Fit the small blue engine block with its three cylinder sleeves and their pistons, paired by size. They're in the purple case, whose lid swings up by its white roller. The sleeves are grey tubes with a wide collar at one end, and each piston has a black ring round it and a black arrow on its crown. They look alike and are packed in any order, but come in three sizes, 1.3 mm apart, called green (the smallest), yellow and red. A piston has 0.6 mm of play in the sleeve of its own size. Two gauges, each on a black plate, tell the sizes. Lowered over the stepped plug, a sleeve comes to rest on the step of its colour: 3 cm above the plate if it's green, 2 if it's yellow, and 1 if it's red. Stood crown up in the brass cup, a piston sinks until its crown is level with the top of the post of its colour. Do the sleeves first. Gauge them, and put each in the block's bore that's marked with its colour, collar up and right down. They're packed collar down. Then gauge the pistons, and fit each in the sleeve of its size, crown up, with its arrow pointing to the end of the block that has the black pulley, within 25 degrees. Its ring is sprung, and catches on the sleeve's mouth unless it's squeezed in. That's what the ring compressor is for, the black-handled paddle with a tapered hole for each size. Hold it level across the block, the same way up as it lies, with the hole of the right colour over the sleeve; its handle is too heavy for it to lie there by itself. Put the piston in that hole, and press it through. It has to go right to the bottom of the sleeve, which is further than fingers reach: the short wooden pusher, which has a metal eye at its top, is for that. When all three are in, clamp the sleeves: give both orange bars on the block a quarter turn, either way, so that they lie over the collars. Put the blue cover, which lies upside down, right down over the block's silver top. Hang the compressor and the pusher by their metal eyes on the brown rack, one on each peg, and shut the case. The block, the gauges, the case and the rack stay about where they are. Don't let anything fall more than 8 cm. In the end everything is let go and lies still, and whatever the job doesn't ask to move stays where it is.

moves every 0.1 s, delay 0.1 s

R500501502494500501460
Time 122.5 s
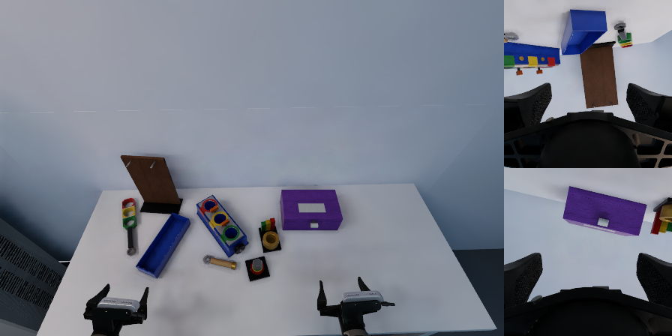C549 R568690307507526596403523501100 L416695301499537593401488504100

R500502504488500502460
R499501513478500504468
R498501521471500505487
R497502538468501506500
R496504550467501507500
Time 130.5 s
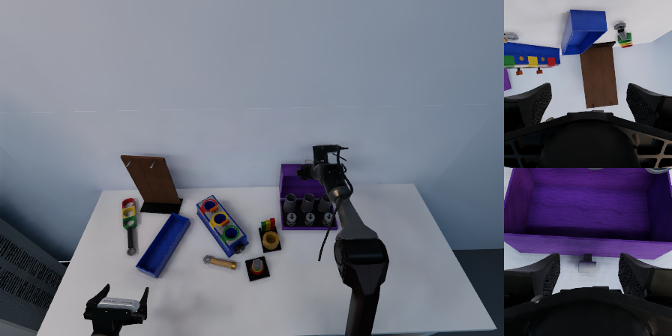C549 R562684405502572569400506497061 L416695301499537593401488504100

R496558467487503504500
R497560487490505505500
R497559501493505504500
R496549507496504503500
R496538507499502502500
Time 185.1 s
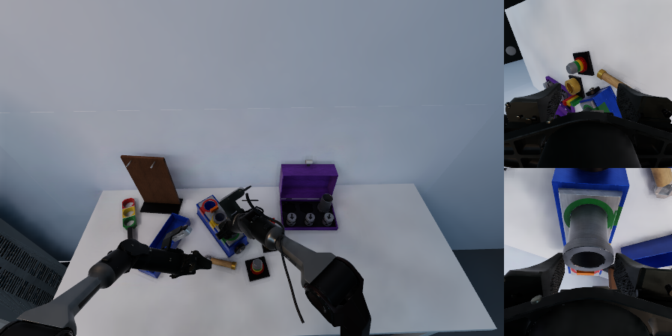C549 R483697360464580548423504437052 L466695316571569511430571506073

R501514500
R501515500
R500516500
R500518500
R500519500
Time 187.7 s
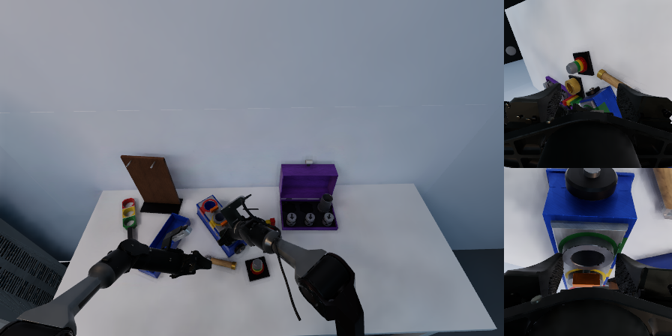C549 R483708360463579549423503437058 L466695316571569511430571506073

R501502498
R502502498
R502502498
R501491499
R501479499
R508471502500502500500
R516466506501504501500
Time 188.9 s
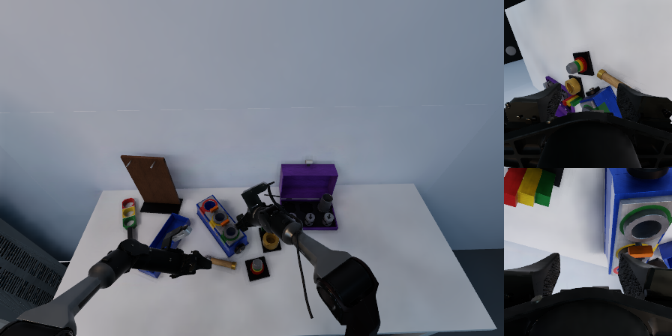C549 R507697370474579555411503454061 L466695316571569511430571506073

R582502522496520499500
R582503522497520499500
R582503521497520499500
R581504522498519500500
R581506523497519500500
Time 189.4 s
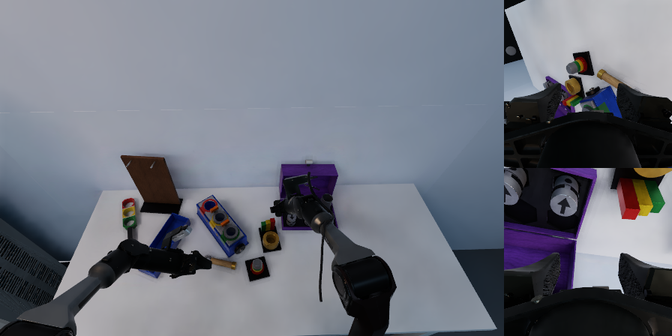C549 R542697381491581558402503482061 L466695316571569511430571506073

R580509525498519500500
R579511524498518500500
R573514523498516500500
R567517521497514500500
R545527517497509500500
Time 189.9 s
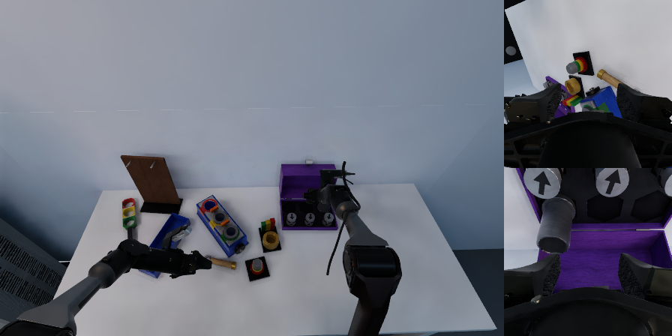C549 R574701392506581558400502507061 L466695316571569511430571506073

R526536512497505501500
R510535508497502500500
R504528508
R503514507
R502505506
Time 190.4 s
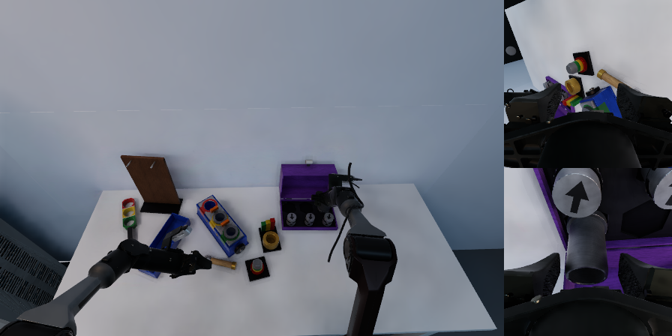C549 R580714394508584554401502512061 L466695316571569511430571506073

R501500504
R501499504
R501500504
R501500503
hold
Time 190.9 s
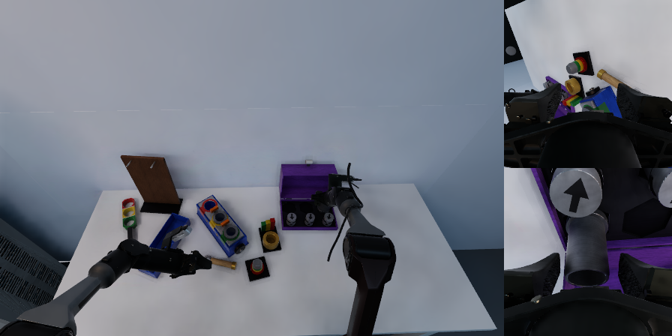C549 R580714395508583555401502512061 L466695316571569511430571506073

hold
hold
hold
R500500500500500500469 L500500500500500500505
R500500500500500500469 L500500500500500500505
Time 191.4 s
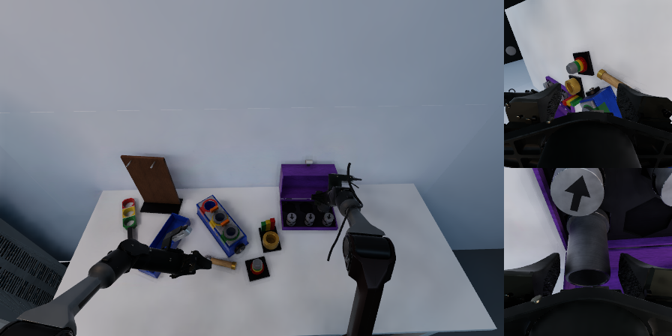C549 R581714395508583555401502512055 L466695316571569511430571506074

R500500500500500500482
R500500500500500500487
R500500500500499500487
R500500500500500500487
R500492500
R500485501
R500472501
R500461500
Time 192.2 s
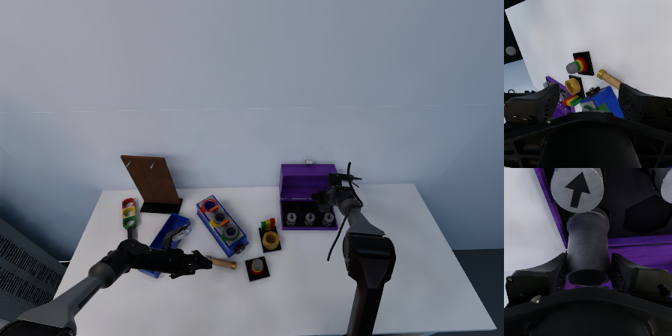C549 R581713396508584554401502512044 L466695316571569511430571506078

R492456494503505510490
R485454489505510519490
R475461483504514529490
R469469478502516534490
R465478474499516537490
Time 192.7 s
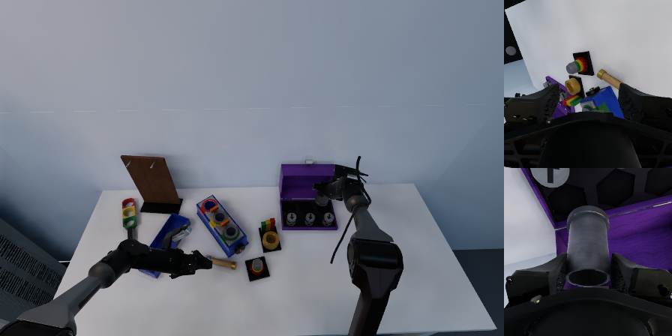C549 R576700393498582557404483521044 L466695316571569511430571506078

R463480473498516538490
R462481473496515538490
R462480474496515538490
R462480474495514538490 L508497507495496497500
R461480475495514538490 L516495515491493494500
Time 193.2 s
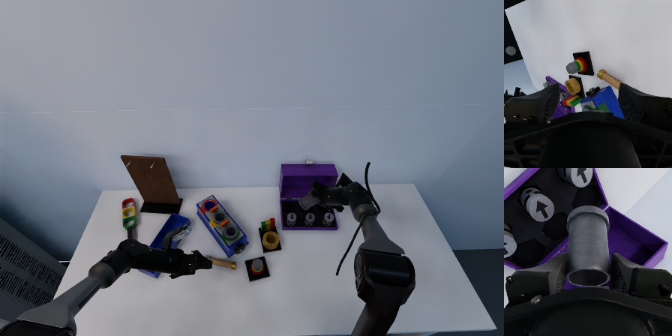C549 R563696382471578555430443544044 L466695316571569511430571506078

R461480475494513539490 L533488532484488490500
R462479475494513539490 L548481545481486487500
R463479475493513539490 L556477553479484484500
R463478476493513539490 L558476554478484483500
R467479479494511536490 L558476553478485483500
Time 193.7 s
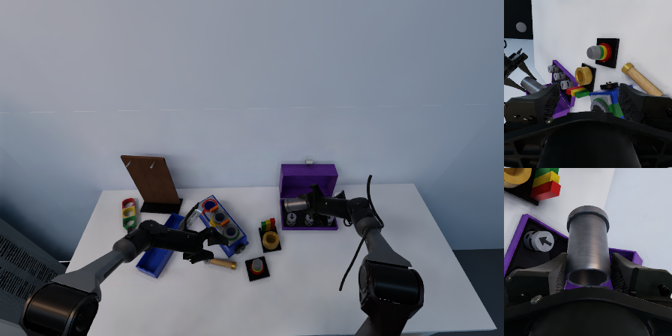C549 R549694371448564556475426562044 L481691332579560510443579476078

R470479482495510532490 L558476553478486482500
R477481487496507525490 L559476552479488481500
R483483491498504519490 L560477551479489481500
R488486494500501512490 L560479546480492481500
R490488494501499508490 L560482541481494481500
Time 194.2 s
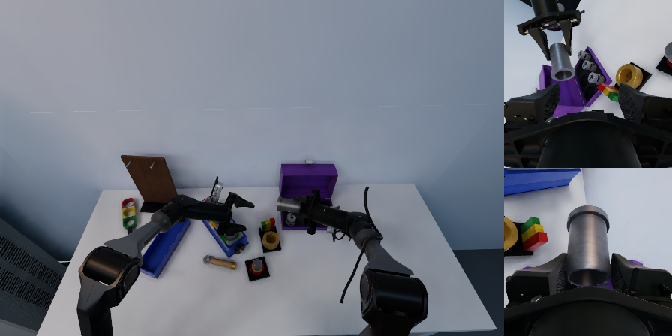C549 R541692365438551560510429570044 L505684360591540512475577441078

R491488495501498505490 L556490527487497486500
R491489495502498505490 L553497515492499490500
R491489495502498504490 L541500506497500495500
R493491496502498503490 L531500503
R496494497 L517497503
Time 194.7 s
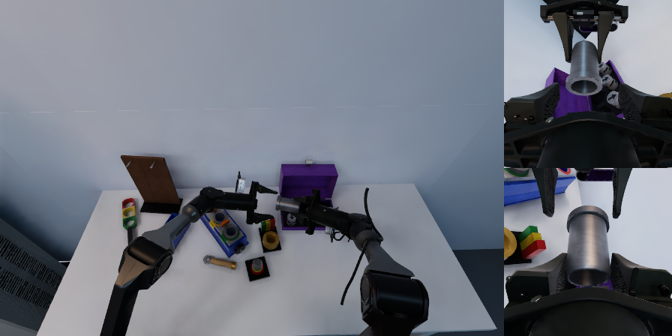C549 R540690365436548560512429570044 L523685368595529510485571431078

R498498498 L508495503
L503494503
L502494502
L502494502
L502494502
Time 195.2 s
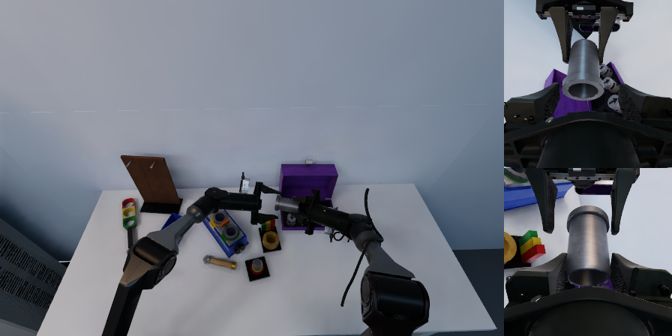C549 R539689364435547560512429569044 L525685368595529510486571431078

L502495502
L502496500
L502498500
hold
hold
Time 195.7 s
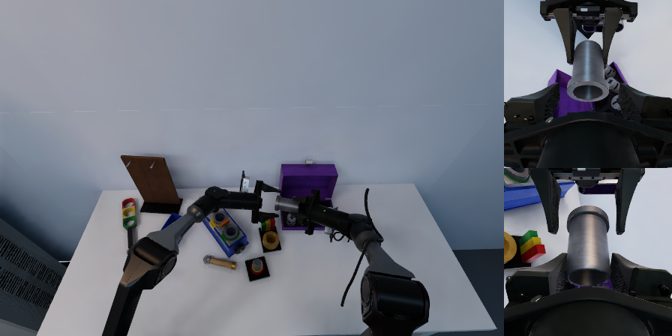C549 R539689364435547560512429569044 L526684369595528511487572432078

hold
hold
hold
L499501500500500500460
L499501500500500500460
L500501500500500500475
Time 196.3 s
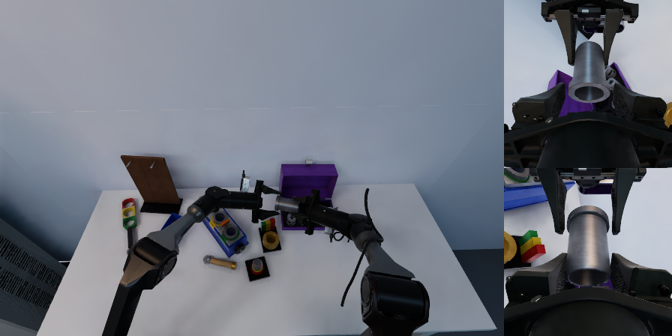C549 R539689364435547560512429569044 L526684369595528511487572432052

L500501500500500500487
L499501500500500500487
L499500500500500500487
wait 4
R500500500499500500523
R500500500499500500523
R500500500499500500516
